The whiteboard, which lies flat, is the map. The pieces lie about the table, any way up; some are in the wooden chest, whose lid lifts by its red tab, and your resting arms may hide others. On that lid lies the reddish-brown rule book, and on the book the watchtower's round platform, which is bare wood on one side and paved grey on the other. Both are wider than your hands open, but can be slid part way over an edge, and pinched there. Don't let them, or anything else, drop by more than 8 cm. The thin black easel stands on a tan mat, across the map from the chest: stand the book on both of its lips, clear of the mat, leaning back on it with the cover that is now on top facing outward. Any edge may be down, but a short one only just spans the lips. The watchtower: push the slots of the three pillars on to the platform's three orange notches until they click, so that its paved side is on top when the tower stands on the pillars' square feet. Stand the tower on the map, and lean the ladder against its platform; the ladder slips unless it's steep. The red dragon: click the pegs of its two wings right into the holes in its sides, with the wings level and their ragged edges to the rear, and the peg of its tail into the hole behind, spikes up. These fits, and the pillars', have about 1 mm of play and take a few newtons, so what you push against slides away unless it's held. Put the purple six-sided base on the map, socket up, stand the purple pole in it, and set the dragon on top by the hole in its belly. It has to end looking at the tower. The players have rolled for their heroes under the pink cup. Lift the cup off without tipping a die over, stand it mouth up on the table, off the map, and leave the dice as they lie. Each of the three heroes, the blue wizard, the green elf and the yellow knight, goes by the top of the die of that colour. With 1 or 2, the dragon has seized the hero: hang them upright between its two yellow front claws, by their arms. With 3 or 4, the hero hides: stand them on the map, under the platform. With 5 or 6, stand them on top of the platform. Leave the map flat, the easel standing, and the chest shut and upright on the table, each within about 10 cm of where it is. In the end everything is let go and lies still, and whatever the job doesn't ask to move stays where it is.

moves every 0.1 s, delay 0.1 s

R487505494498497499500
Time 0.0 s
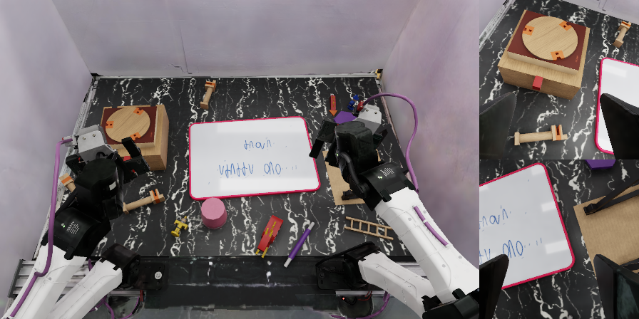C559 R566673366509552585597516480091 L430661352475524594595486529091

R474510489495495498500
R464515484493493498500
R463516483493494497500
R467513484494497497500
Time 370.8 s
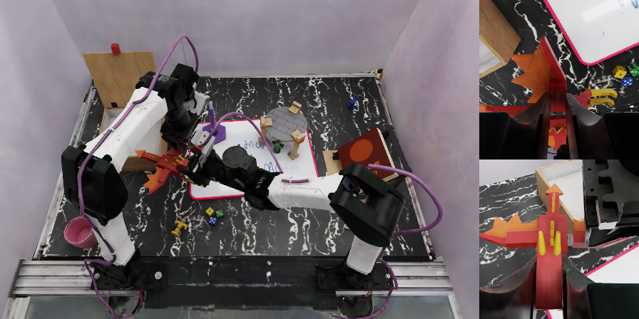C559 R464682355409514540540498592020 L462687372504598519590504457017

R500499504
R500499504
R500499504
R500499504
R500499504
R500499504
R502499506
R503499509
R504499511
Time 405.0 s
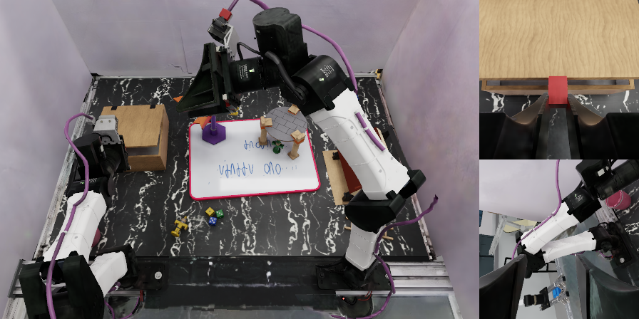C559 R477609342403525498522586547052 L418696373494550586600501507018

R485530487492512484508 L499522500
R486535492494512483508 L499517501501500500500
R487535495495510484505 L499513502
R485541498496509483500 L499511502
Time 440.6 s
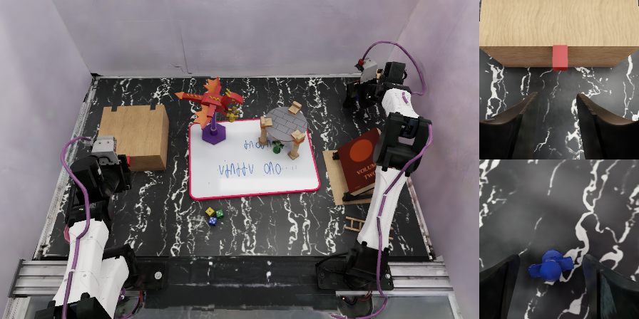C559 R607721448466565568589499545067 L418699361493550587600501507042

hold
hold
R499499499500500500460
R499499499500500500460
R500499499500500500460
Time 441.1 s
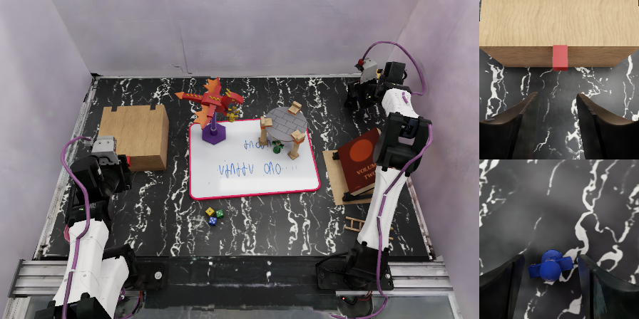C559 R607721448467565568589499545049 L418699361493550587600501507042

R500499499500500500460
R500499499500500500460
R500499499500500500460
hold
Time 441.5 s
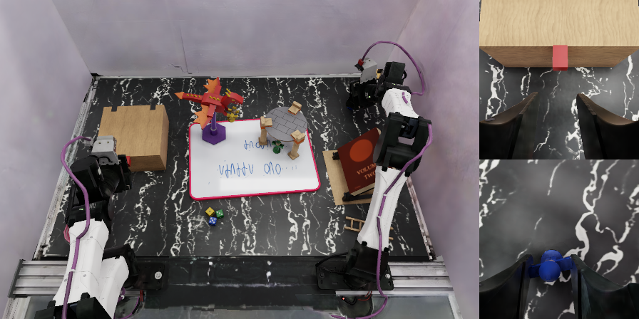C559 R607721448466565568589499545040 L418699361493550587600501507042

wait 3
R500488499
R500476499
R497463497
R495451495
R485438486
R476426478503500498490
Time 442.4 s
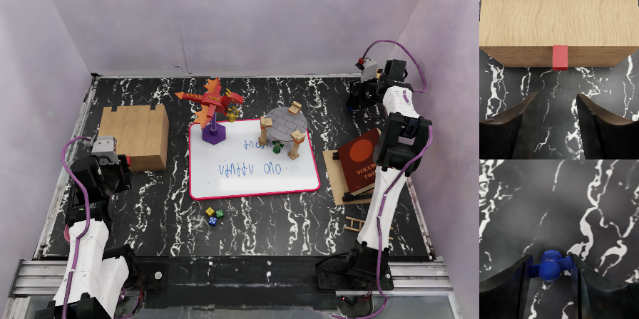C559 R606719446466568565590502544040 L418699361493550587600501507042

R478435482504500498490
R474438477504500498490
R472450473
R467462463497501499490
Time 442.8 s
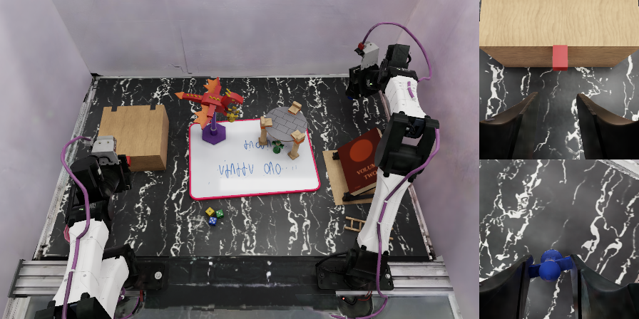C559 R598699440466565568589499546040 L418699361493550587600501507042

R461457463
R460456467
R463461469
R468469472
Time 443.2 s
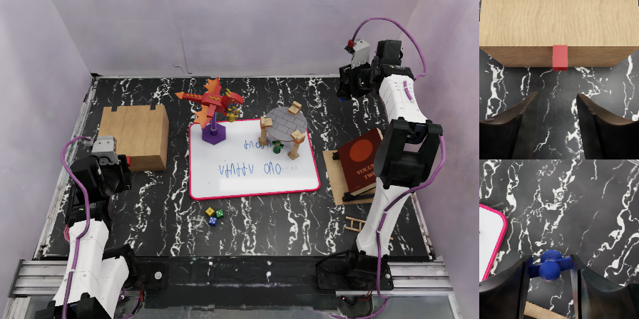C559 R585689430466567566588499547040 L418699361493550587600501507042

R470477475500503499490
R469482474499503499490
R468483474499503499490
R467482474500503499490
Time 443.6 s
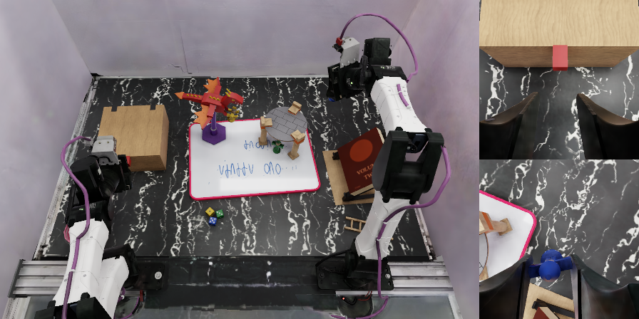C559 R574682423466568566588498547040 L418699361493550587600501507042

R467482475501504500490
R467484476501504500490
R465490479502504500490
R464494482502504500490
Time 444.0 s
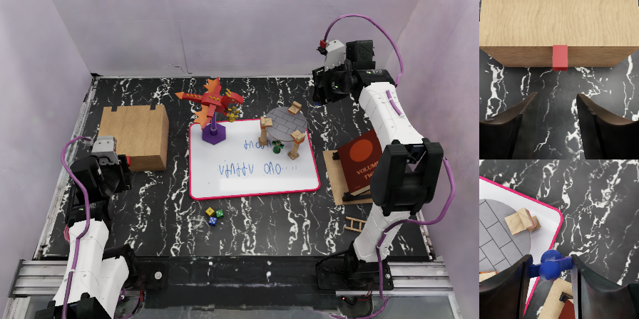C559 R562678415467568565588498547040 L418699361493550587600501507042

R464497484503504501490
R465499490504504501490
R469498495506505501490
R473497499506505501490
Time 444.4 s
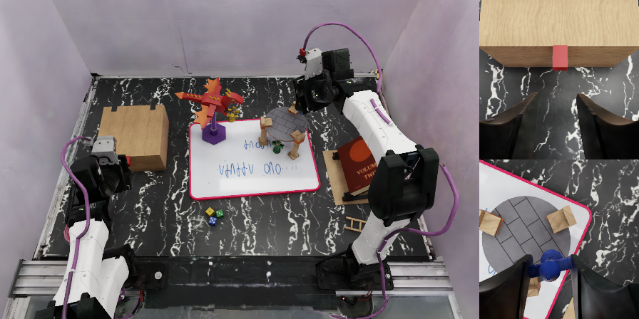C559 R548680407466570563588499548040 L418699361493550587600501507042

R479496501507505501490
R485494503506505502490
R492497504506504502490
R496497506506504501490
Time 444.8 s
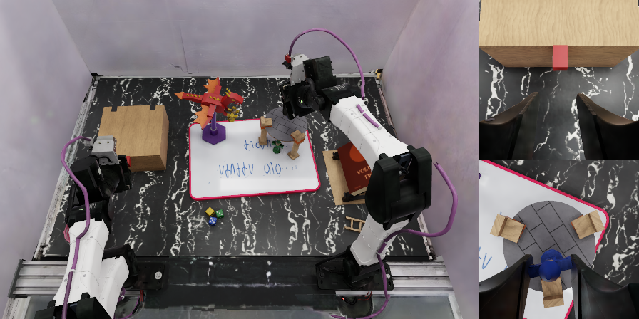C559 R540682405467569564589499546040 L418699361493550587600501507042

R498499506506503501490
R498499506506502501490
R498499506506502501490
R498499505506502501490
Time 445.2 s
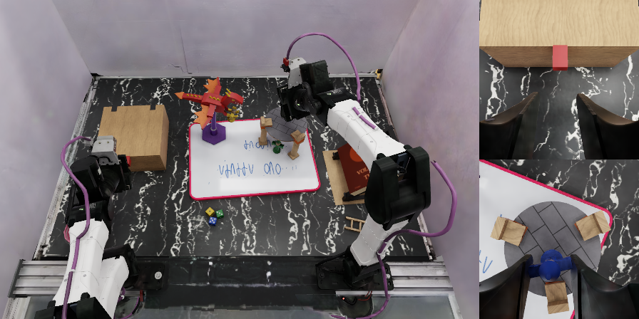C559 R540685405468569565589499545040 L418699361493550587600501507042

R497498505506501501490
R498495505505501501490
R499492506505501501490
R499490506505501501490
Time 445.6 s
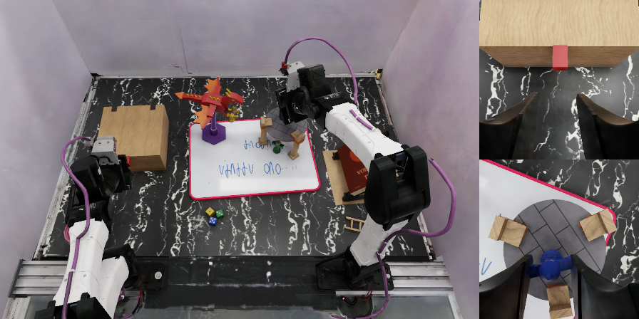C559 R539687405468569565589499545040 L418699361493550587600501507042

R500490506505501501490
R500491506505501501490
R500491506505501501490
R500491505505501501490
R500493503503501500490
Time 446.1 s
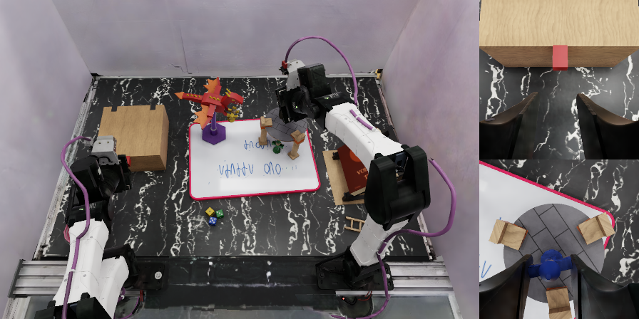C559 R539686406468567567590498545040 L418699361493550587600501507042

R501496501
hold
hold
hold
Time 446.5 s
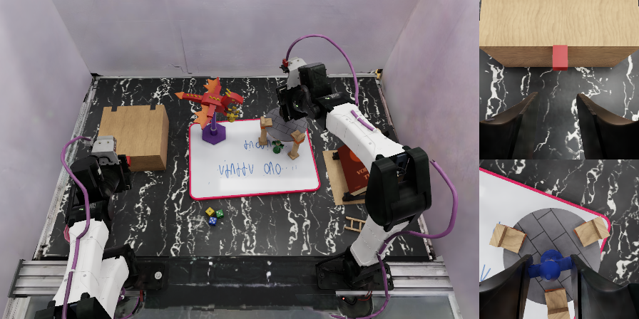C559 R539685407468565569590497544040 L418699361493550587600501507042

hold
R499507499
R499512499
R499514499500500500490
R500514499
R500511501
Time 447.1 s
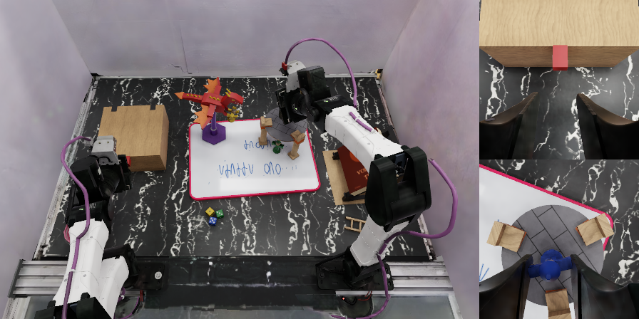C559 R539688406469566568590497544041 L418699361493550587600501507042

R499509502
R499508502
R499509501
R499509501
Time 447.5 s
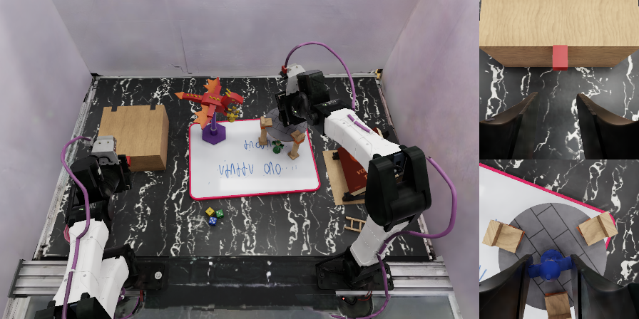C559 R539690406468565569590497544041 L418699361493550587600501507042

R499509501
R499506501
R500506501
R500506500
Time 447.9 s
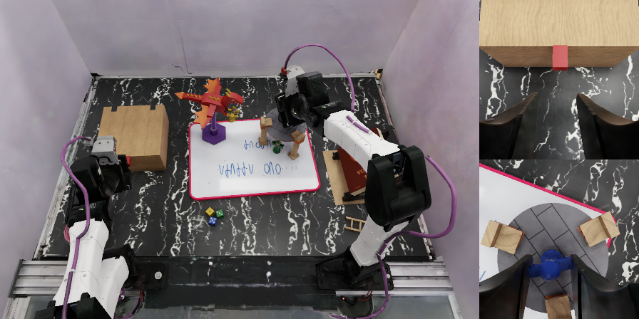C559 R539691406468565569590497544041 L418699361493550587600501507042

R500506500
R500506500
R500506500
R500505500
R500505500
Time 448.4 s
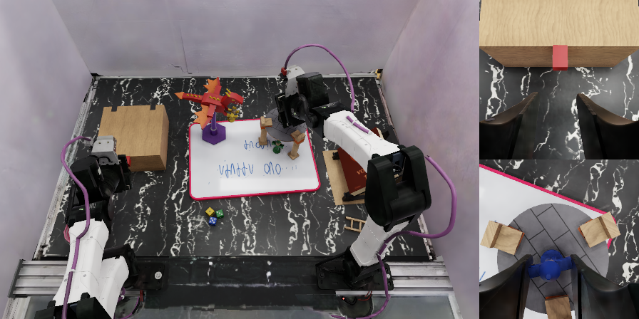C559 R539691406468564570590497544041 L418699361493550587600501507042

R500504500
R500504500
R500504500
R500504500
R500504500
R500504500
R500504500
R500503500
R500502500
hold
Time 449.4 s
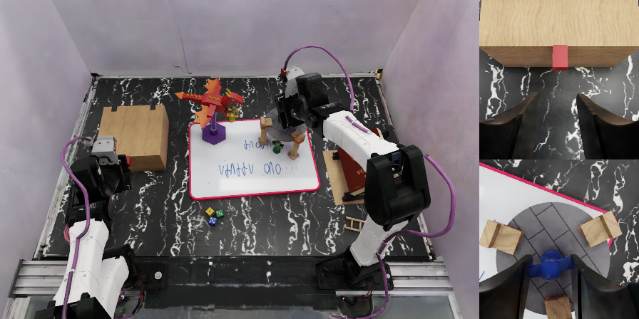C559 R539692406468565569590497544041 L418699361493550587600501507042

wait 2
R500500500501500501514
R500500500501500501514
R500500500501500501514
hold
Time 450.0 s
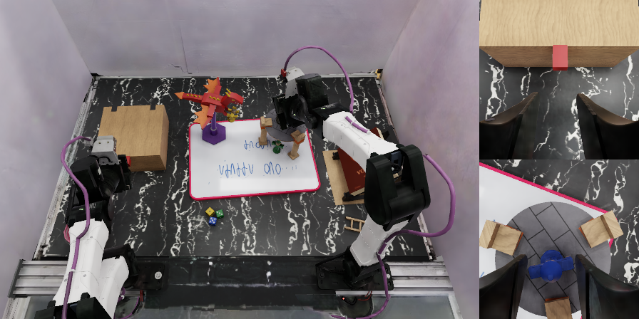C559 R539693406468565569590497544053 L418699361493550587600501507042

R500496501
R500497500
R500497500
R500498500500500500514
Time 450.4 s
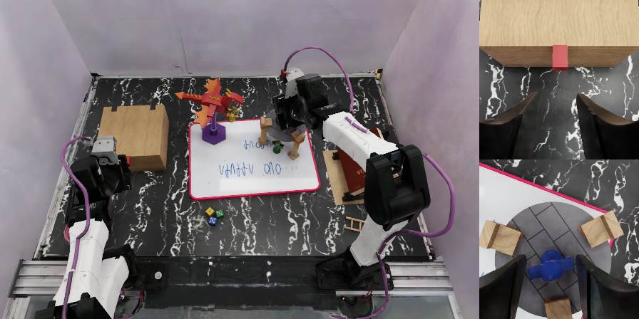C559 R538693406468565569590497544053 L418699361493550587600501507042

R500498500500500500514
R500498499500500500510
R501498500
R500498500
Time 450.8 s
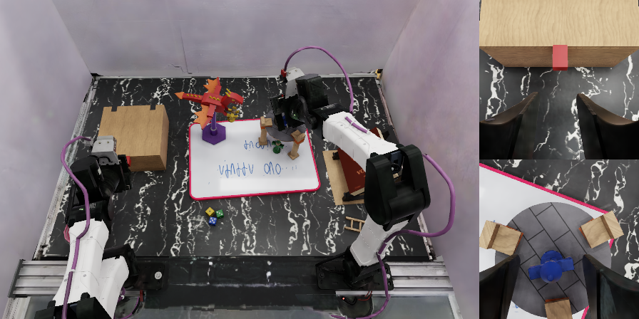C559 R538693406468565569590497544067 L418699361493550587600501507042

R500498500
R504490491
R508481483
R512474475
R514470469
R519479464497496497500
R526493459493492493500
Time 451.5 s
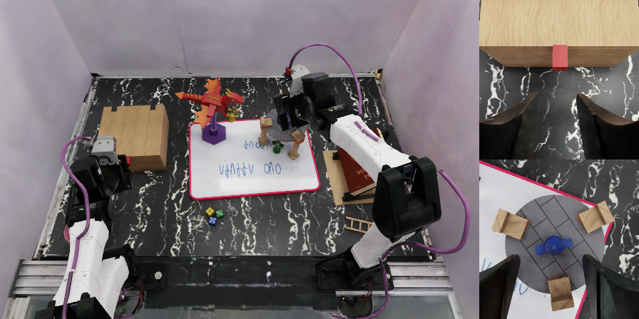C559 R540684401468562571590497543067 L418699361493550587600501507042

R525505463491490492500
R526514459489487490500
R525516457488484489500
R525516456488483489500
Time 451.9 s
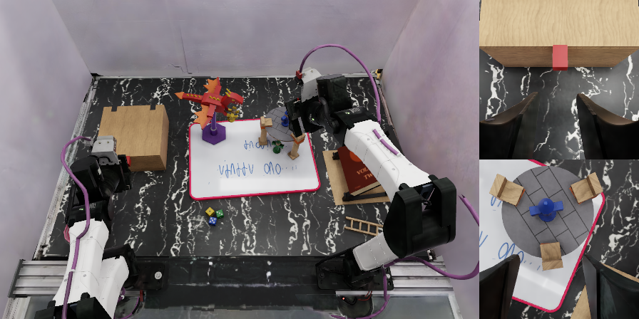C559 R548682392467567567587494549067 L418699361493550587600501507042

R526516454489483489500
R526517453489482489500
R525519452488482489500
R525520453488481489500
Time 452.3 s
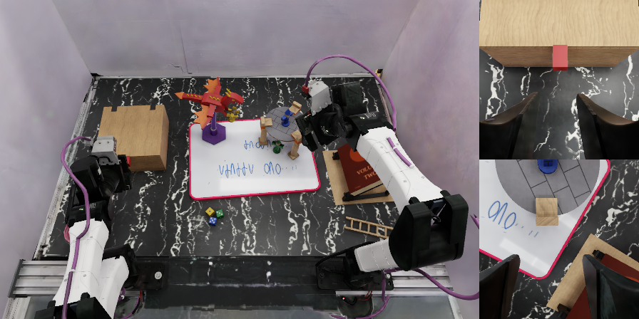C559 R556684381467575557580490559067 L418699361493550587600501507042

R525521452488481489500
R525522452488481490500
R525523451488481490500
R525522452488481491500
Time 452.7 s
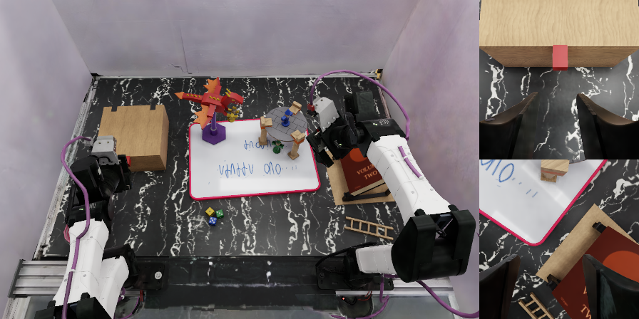C559 R565688370468583546570488570067 L418699361493550587600501507042

R524523452487481491500
R523524452487480491500
R523525451487480492500
R522525451487480492500
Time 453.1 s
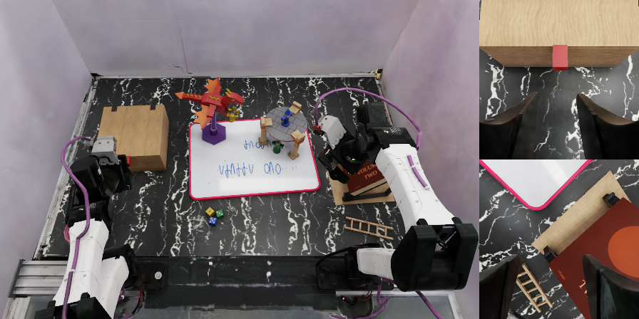C559 R574693359472589535559487580067 L418699361493550587600501507042

R522526451487481492500
R521526452487481492500
R523527452487481492500
R517520462489486494500
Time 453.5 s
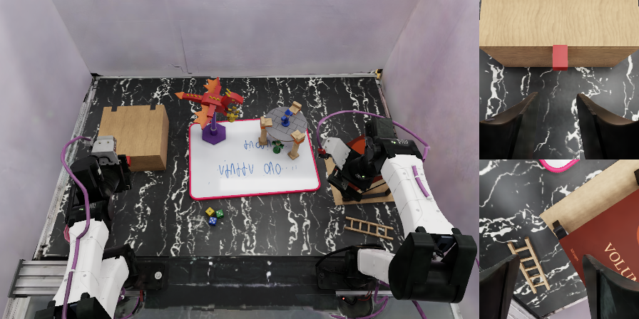C559 R582701347475594523545490589067 L418699361493550587600501507042

R518520463489486494500
R517520464489486494500
R519523462489486493500
R517521464489487494500
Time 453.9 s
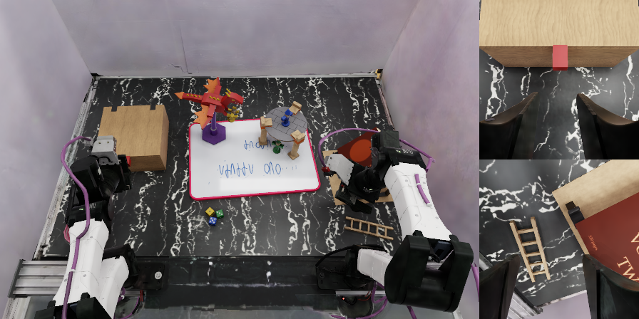C559 R587705341479596517537492593067 L418699361493550587600501507042

R511515471491489495500
R507514477492491497500
R503515480492493498500
R502517481492495499500
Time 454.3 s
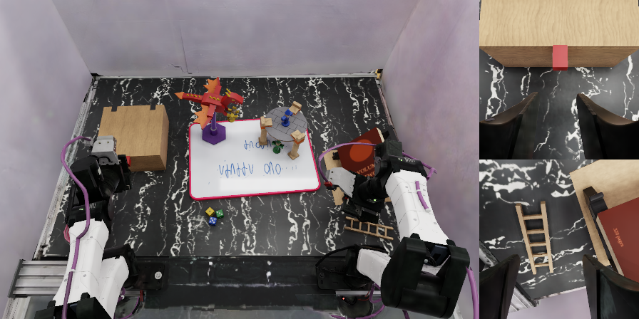C559 R591710335483598512528494596067 L418699361493550587600501507042

R502516483493496499500
R502514486494497500500
R502513487494497500500
R501512488494497500500
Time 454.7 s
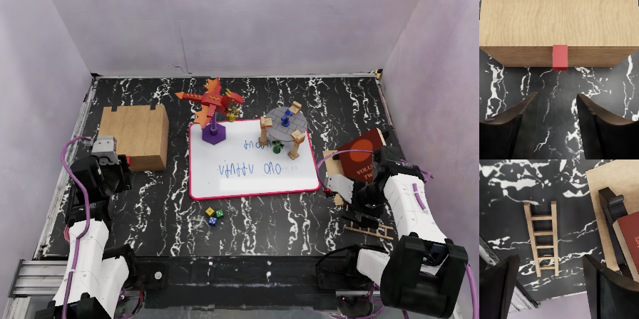C559 R592713333484598509526496596067 L418699361493550587600501507042

R500513488494497500500
R500511488494497500500
R500509488494497500500
R499506488494498501500
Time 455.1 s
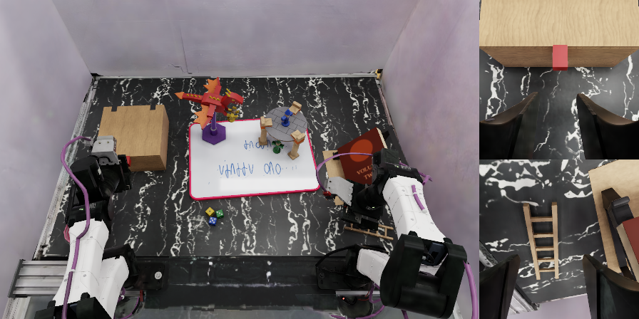C559 R592715333484598509526495597067 L418699361493550587600501507042

R499505488494498501500
R498505488494498501500
R498505488494498501500
R499505489494499501500
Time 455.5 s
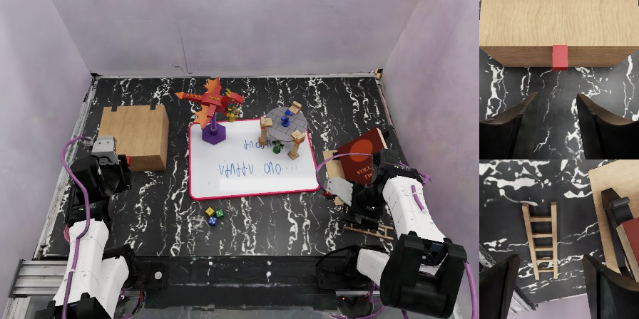C559 R592715333485598509525495597067 L418699361493550587600501507042

R499504491495499501500
R499502492496500501500
R499501494
R499500496
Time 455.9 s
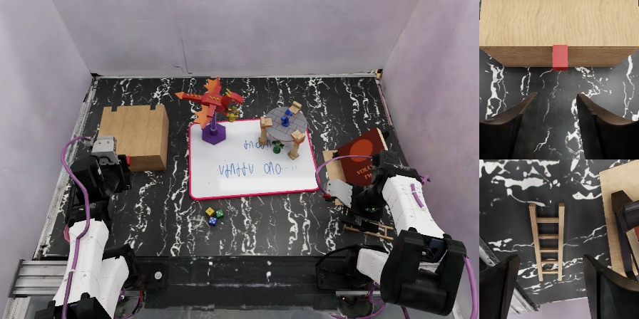C559 R592716331484599505524499597067 L418699361493550587600501507042

hold
hold
hold
hold
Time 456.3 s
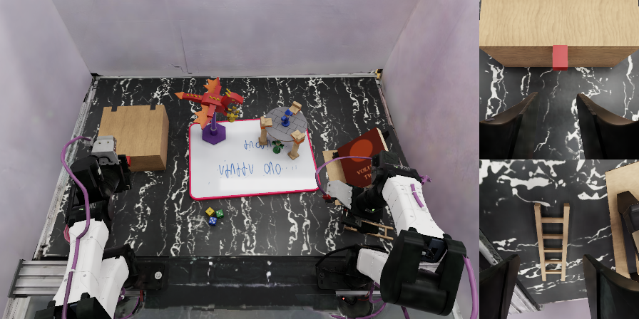C559 R592716330484599504524500597067 L418699361493550587600501507042

hold
R499508501
R497515501
R496520502
R498515507
R498512510503501499500
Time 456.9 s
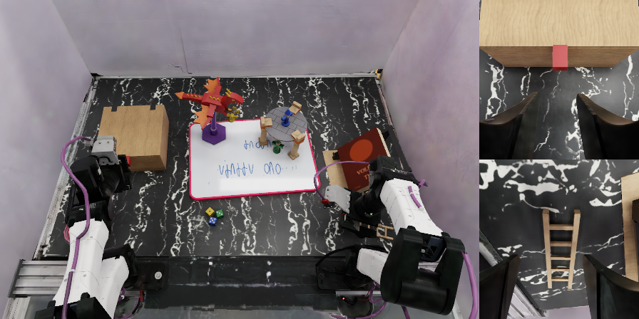C559 R591720328483599501524503597067 L418699361493550587600501507042

R499510511503501499500
R498511509503501499500
R499509508
R499508508
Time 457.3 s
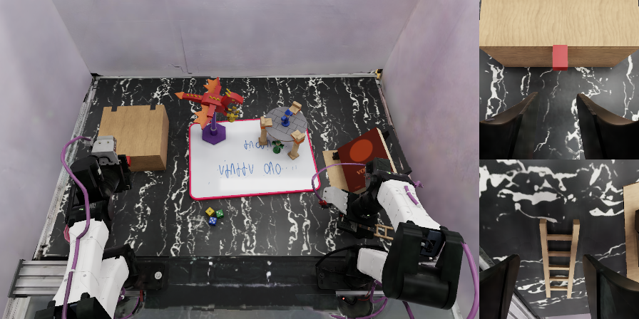C559 R591724328483599502524502597067 L418699361493550587600501507042

R499508509
R498507508
R498507507
R499506507
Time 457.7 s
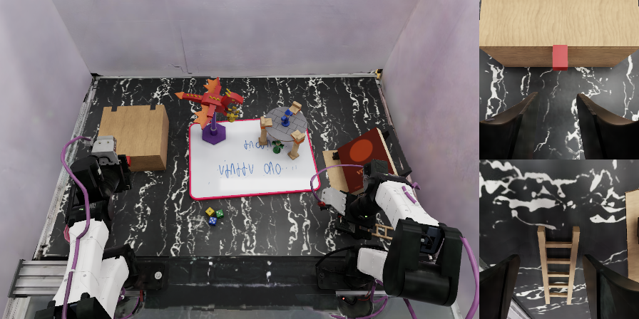C559 R590726329483599502524502597067 L418699361493550587600501507042

R499504507
R499503507
R500501507
R500501506
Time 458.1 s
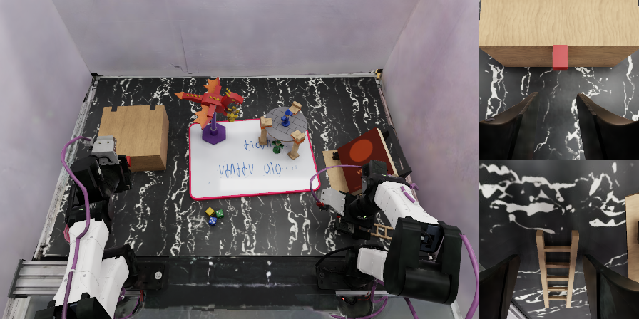C559 R590727329483599503524501597067 L418699361493550587600501507042

R500501506
R500501505
R499501505
R499500503
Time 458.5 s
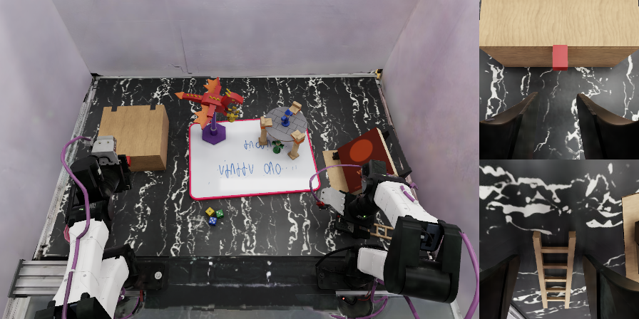C559 R590727330484599504524501597067 L418699361493550587600501507042

R500500502
hold
hold
hold
